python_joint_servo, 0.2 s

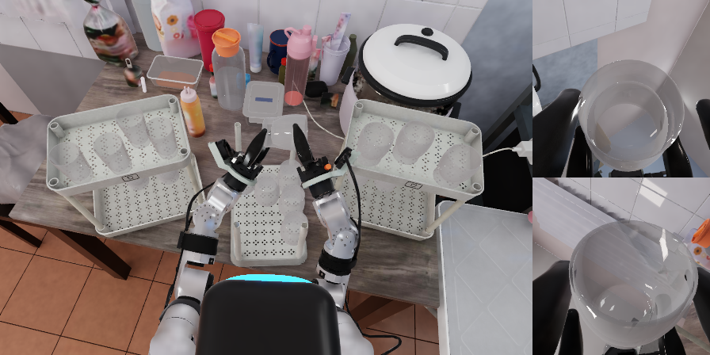R joints -49 -2 -18 -6 84 36 -22, 419 -68 363, 85 38 36, 46 -23 -86, 68. L joints -53 5 4 28 -92 24 -24, 423 -5 356, 59 -54 60, -59 21 78, 72. Camera -4 6 907, 51 -1 -86, 1 -100 2
right.servo_j([-0.848, -0.040, -0.317, -0.102, 1.462, 0.627, -0.390])
right.gripper.move(0.068)
left.servo_j([-0.924, 0.081, 0.070, 0.483, -1.607, 0.419, -0.418])
left.gripper.move(0.072)

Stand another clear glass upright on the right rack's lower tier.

right.servo_j([-0.847, -0.041, -0.320, -0.098, 1.463, 0.626, -0.368])
right.gripper.move(0.056)
left.servo_j([-0.925, 0.088, 0.067, 0.482, -1.604, 0.421, -0.405])
